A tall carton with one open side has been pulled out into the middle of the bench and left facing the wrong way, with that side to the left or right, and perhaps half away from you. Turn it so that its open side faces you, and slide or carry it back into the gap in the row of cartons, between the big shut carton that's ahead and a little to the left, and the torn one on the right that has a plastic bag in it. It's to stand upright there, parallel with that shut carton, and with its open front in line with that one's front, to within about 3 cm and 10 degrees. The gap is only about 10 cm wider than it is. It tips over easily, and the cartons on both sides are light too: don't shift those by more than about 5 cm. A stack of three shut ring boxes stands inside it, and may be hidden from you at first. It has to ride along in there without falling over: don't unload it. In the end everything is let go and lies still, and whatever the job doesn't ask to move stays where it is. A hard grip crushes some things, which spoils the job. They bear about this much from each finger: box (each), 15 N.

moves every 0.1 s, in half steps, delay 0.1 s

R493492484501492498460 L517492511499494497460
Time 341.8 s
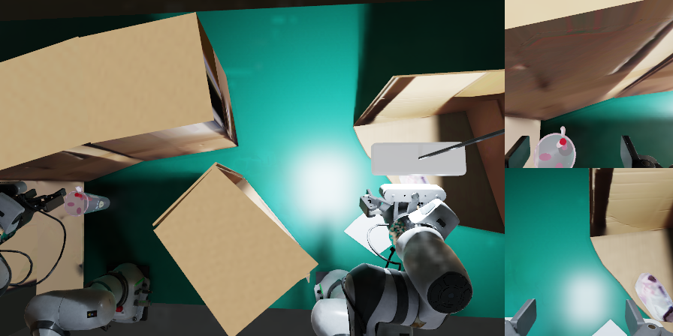C581 R563718258500587549600500498089e542677107 L329721259501589545600499500090e343676110

R486484466501484496460 L534486522499486493460
R474472446502474494460 L558476538496478488460
R464458429504466495460 L578466553496472483460
R459450425506464496460 L580462558494470483460
R453444425508460497460 L586460560492468482460
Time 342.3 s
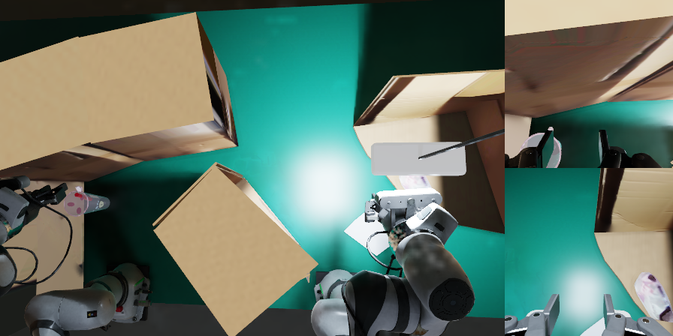C581 R561716253498588548600497509042e543680104 L335719262500590545599494511044e345673113

R447444427509456495465 L586458558493466480462
R454454438508462497482 L575464549492470482478
R450452443508458497491 L575462543493466480491
R444450445506454496500 L580460536492462477500
R456460459505464498500 L561468526492470482500
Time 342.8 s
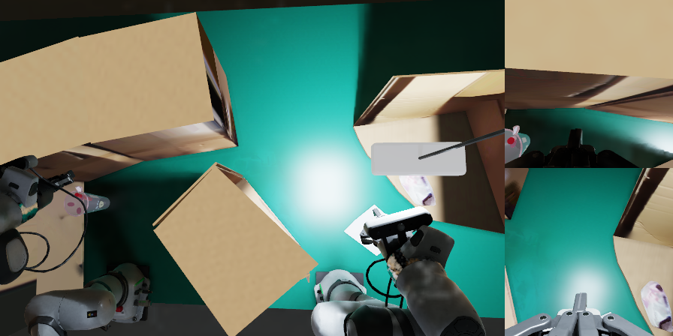C581 R553708243491587549595493531000e550691097 L349713270501591542594485530001e347665122

R448458462505460498500 L561466520491468484500
R442456466505456498500 L562466518490462481500
R433452469506448496500 L567464510492456477500
R424448469505444498500 L571464505490452477500
R419450476504442500500 L569466495490452477500
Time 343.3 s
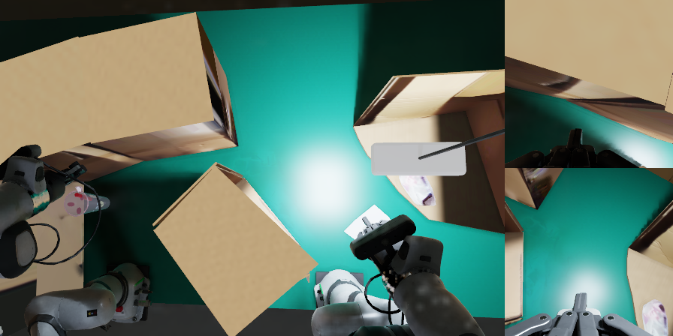C581 R545702239483586548584487553000e559693097 L361708273503592539582476551001e351662127

R417452482503442499500 L566468486490452477500
R417458492503442499500 L562470475492452477500
R418462501501442498500 L559472466492450477500
R418466510499442497500 L555476453492450477500
R419468519497442497500 L552476441494450478500
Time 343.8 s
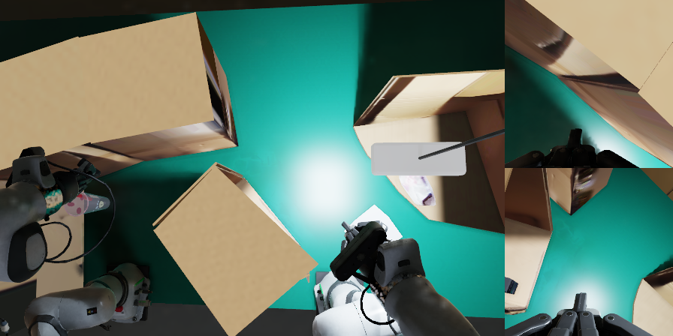C581 R532695237472585544562481576000e572691102 L373705269504594535560470574001e355662128

R419472526497442497500 L549478427496450479500
R418474532499442497500 L546480417497448481500
R419478534500444496500 L545484408499448482500
R421482535500444496500 L542488405499448482500
R438484527499458497500 L529494428501462487500
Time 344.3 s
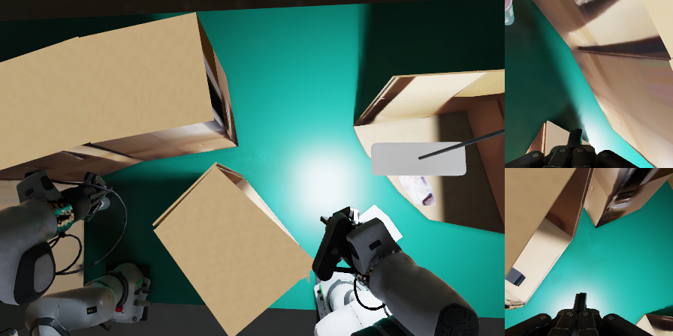C581 R519693241463586534532477592000e582682113 L383703257506595531530468590001e359668121

R442488526498460499500 L525500428501464487500
R441490528501460498500 L528506425501462487500
R450490523500464500500 L524508434501466487500
R447494524500462500500 L531508428501464487500
R444496527501460498500 L534508421501462487500
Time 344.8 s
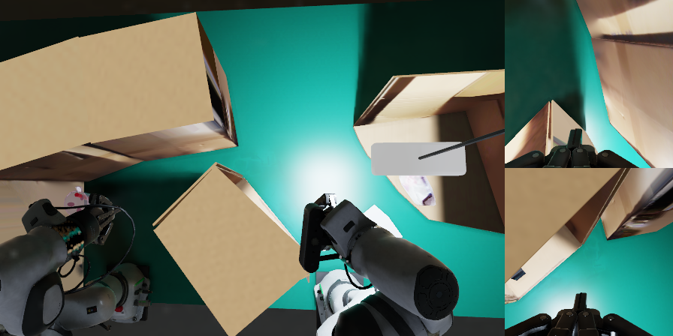C581 R511693245460588527508475596000e585673124 L390702245507595530508469595001e362677113

R447496524501464498500 L532510427501464487500
R446500526501464498500 L537510424503464488500
R446504528501462496500 L540512421503462486500
R451504526501464496500 L538512427503464488500
R450508527500462496500 L542512427503464488500
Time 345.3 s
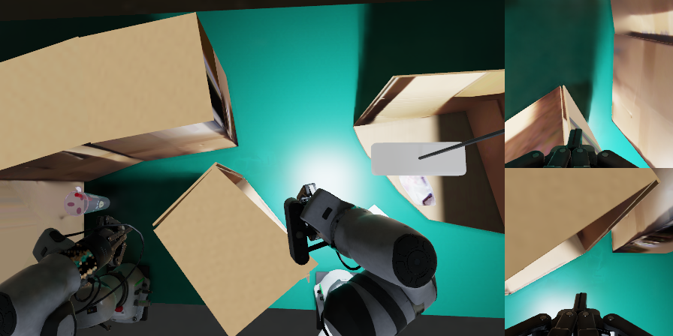C581 R503695249458589520487473595000e586668134 L398703232507595530486472595001e364686106

R450510527500462496500 L548514424503462486500
R454510529501464496500 L547512431503464486500
R454514529502464494500 L554512429503464486500
R457518528503464493500 L558510431503464488500
R460518525503466493500 L559508433503466488500e499558476
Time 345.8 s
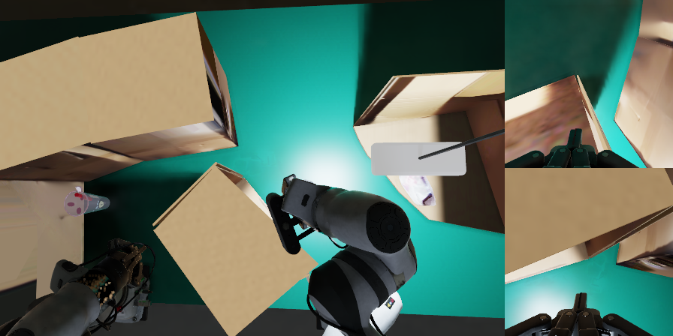C581 R496699253459590512465472590000e585662144 L407705219508595530464474590001e366697101

R468510522502474494500 L544502451504474491500e490538483
R473508519501478496500 L541500456501480492500
R478506517501480496500 L538500459500484489500
R481506516501482496500 L539500462499484491500
R483506515501484496500 L535502467499484491500e484510491
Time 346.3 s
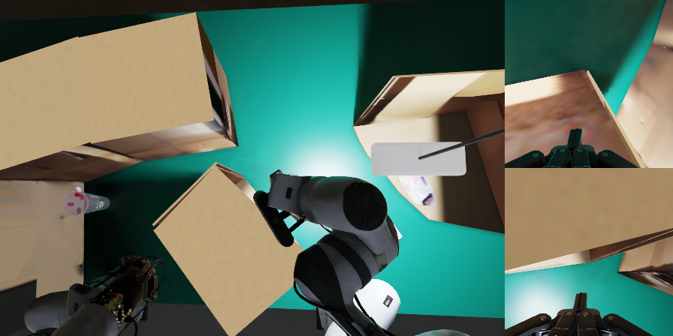C581 R491703255461592507451473583000e583659150 L414706211507594532451476583001e365703098

R483504515501486496500 L532502470500486494500e484510491
R486502514501488496500 L529502471500490494500
R486500514501488496500 L526500474500492494500
R488500514501488496500 L524498477500492494500
R488500514501490496500 L523500479500492494500
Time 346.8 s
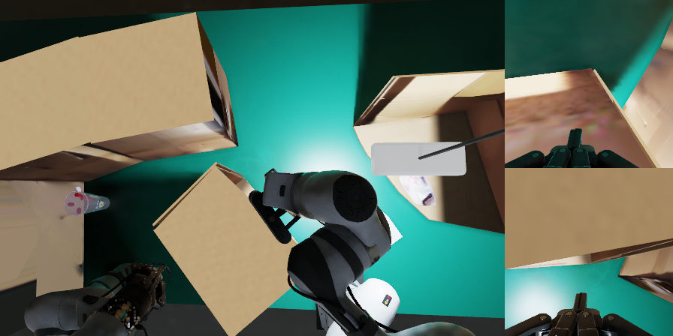C581 R489705256462592505445473579000e582658153 L419706207507594532444477580001e363703097

R490500513501490498500 L523500479500492494500
R493500512501492498500 L518500481502494494500
R494496510503494499500 L513500484501494496500
R494494510 L510500487
R494494509 L507500488
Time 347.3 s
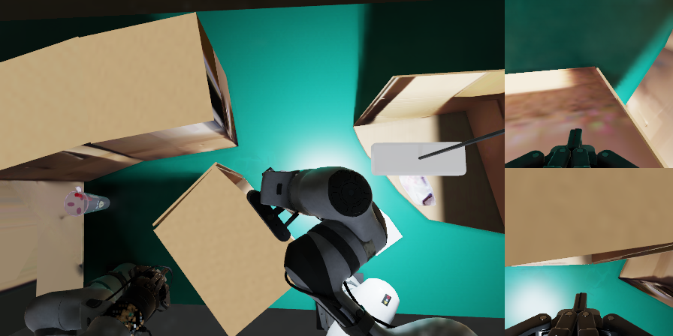C581 R489706256462593504443474578000e581657155 L421706206507594532442478578001e363703097

R496494509 L507500488e496512494
R497496507 L507500488e496512494
R499498508 L506500490
R500500506 L504500491
L501500496
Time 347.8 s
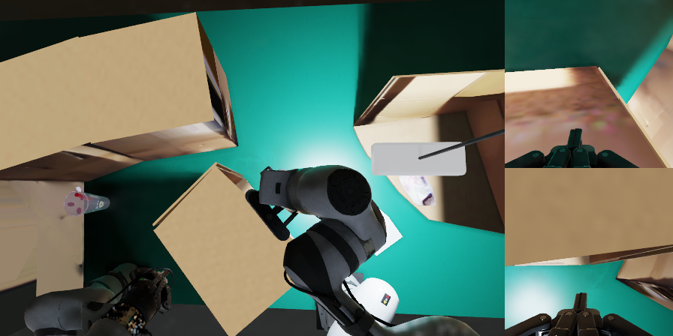C581 R488705257462592504442473576000e581657156 L422706205508594533441478577001e363704097

hold
hold
hold
R503500497
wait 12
R482494480 L521494513
R459490462498498499500 L543488528
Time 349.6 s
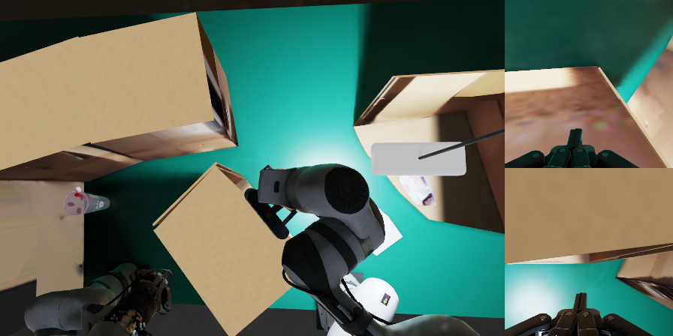C581 R488706258463593504441473576000e580656156 L422706205508594533440478577001e363705097

R446490452 L555488539
R437492447 L560486544
R438494449497502503500 L557484540
R444496452494504504500 L553482534e554476532
R453498457493504506500 L546478525e549484528
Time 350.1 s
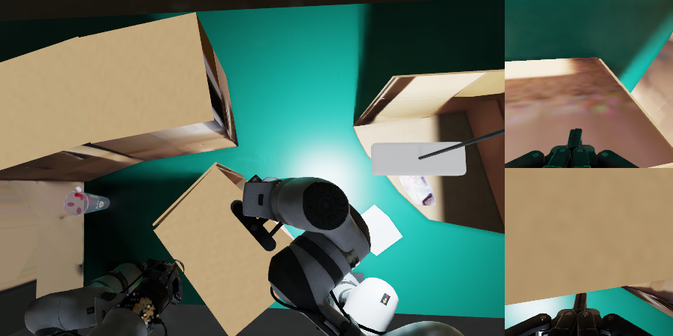C581 R481704252465594505438474574000e580656156 L429706211508594533440479577001e369701100

R457498461493504506500 L539478520
R458498459493504508500 L539476520
R456498459493504508500 L540474523505506498500
R456482459494504509500 L540456523506506496500
R454468458494504509500 L539438522506506496500e538482528
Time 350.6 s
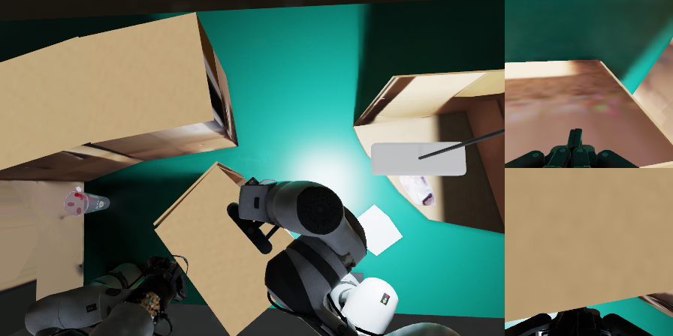C581 R480704251466594505439474575000e579656156 L430706211506595530439480576001e373700103

R454450458494502509500 L539418522507506494500e544474535
R454434458494502509500 L540400525509506495500
R454432458493502508500 L540396525509506493500
R451436456493502508500 L540402525509506493500
R448454458493502506500 L538420524509508493500
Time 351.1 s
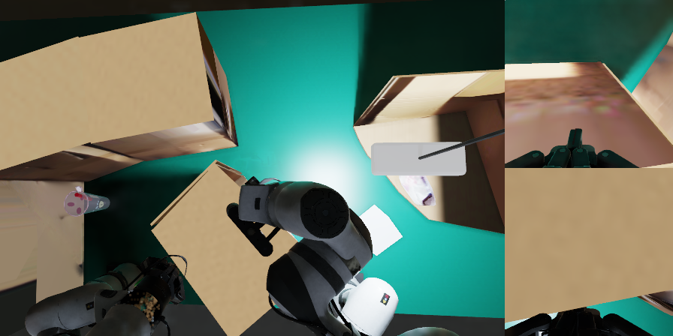C581 R481698251465594506440473575000e579656156 L431700212505596529438480576001e377698105

R444472456491500505500 L534436522509506495500e521476523
R442484457491500505500 L532448523510506496500e518484520
R440490456491500505500 L531452525512506496500
R439492458491500505500 L531454525513506494500
R439492458491500505500 L531454525513506494500
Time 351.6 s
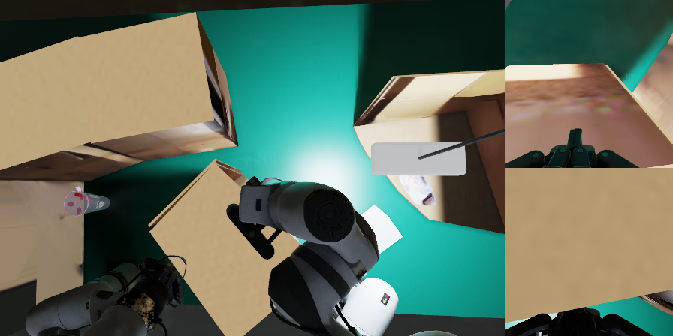C581 R482694251465594506440473575000e579656156 L431696211506596527439482577001e379696107

R439492458491500505500 L531454525513506494500
R439492458491500505500 L531454525513506494500
R439492458491500505500 L531454525513506494500
R439492458491500505500 L531454525513506494500
R439492458491500505500 L531454525513506494500
R439492458491500505500 L533454526513506494500
R446490457491506507500 L530454532513512494500
R449490456491514507500 L527454539513518494500
R458490453491524507500 L527454556513528494500
R467490452493532508500 L526456571511538494500
R479490446494540509500 L532458586511546494500
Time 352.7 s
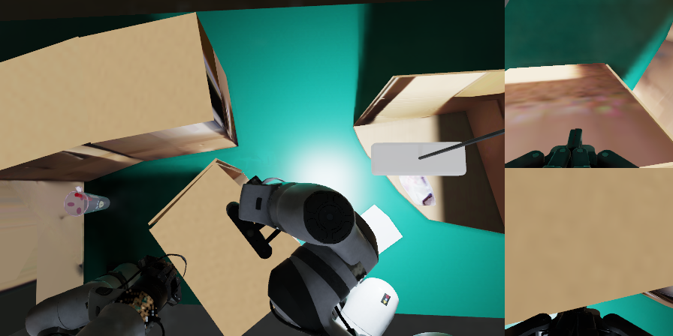C581 R482694251466594507445474580000e579656154 L431696213506596527444481581001e379694108

R487492441494546510500 L535460596510552491500
R493492437496550511500 L547462598510556491500
R496494436497550514500 L556464598510558491500
R496496436498550514500 L570468593508560490500
R497496436498550514500 L581470588507560492500
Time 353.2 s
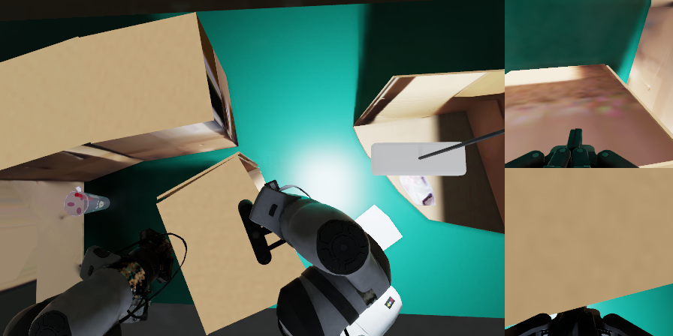C581 R490692249469594516471475592000e580659144 L429695227513596524470481593001e379685114

R498496441498552514500 L595468581506560491500
R500496446499552513500 L606464575506560491500
R500496451501552513500 L617460568506562491500
R501496455503552514500 L625458563504562489500
R500496457503552514500 L632456557504562489500
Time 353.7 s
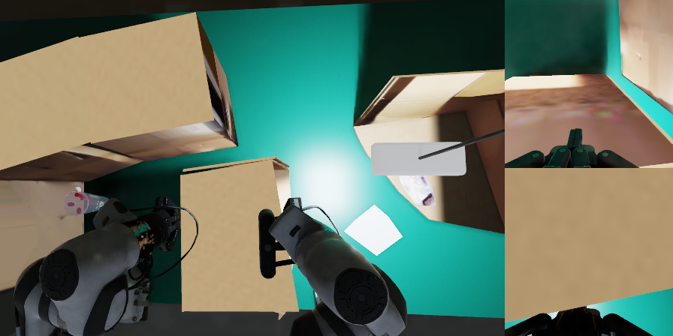C581 R498692241473593525503475597000e581667131 L435698243518596519502480598001e379673126

R499498461505552515500 L637456551503564488500
R495498464505552515500 L637456544502564490500
R491498468507550516500 L636454537500562489500
R478498478507538514500 L615452518500548489500
R473496483507534514500 L608450509500546489500
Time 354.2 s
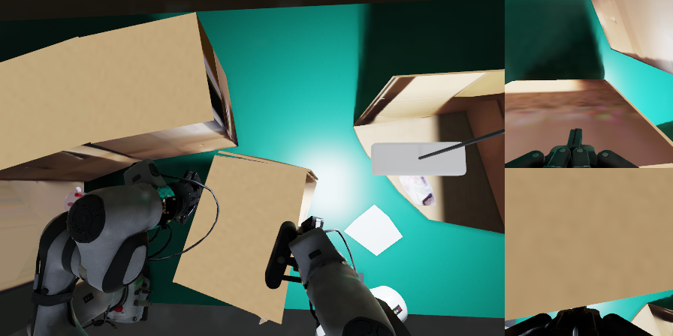C581 R506692234480592533534475591000e579675119 L448700256523596513532480593001e379663143

R467498487507532514500 L599450501502544490500
R464498488507530516500 L596452498503542493500
R464498494505524515500 L586454489501534492500
R458498496507522516500 L581454485501534492500
R454496497507520516500 L577454481501532492500
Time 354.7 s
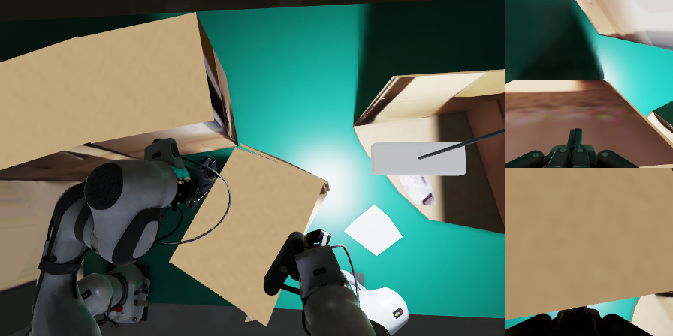C581 R508691230486591539550473582000e577679112 L455700262525596508549480585001e378658156

R449498497507520516500 L572454482501532492500
R449498497505520515500 L571456479501532492500
R451498500505514515500 L567456473499526491500
R448498501504514517500 L561456471499524491500
R444498501503514519500 L557456471499526491500
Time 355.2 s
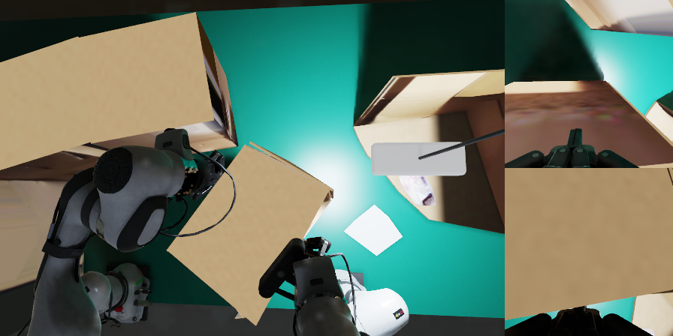C581 R507691228490590542558471576000e575682110 L459700265526596505558480579001e378657163

R443498503503514519500 L555456470499524491500
R447498504504510517500 L554456468499522491500
R451498508505506515500 L552456463499518491500
R455498510503502514500 L551456460499514491500
R456498513502502516500 L551458458501512492500
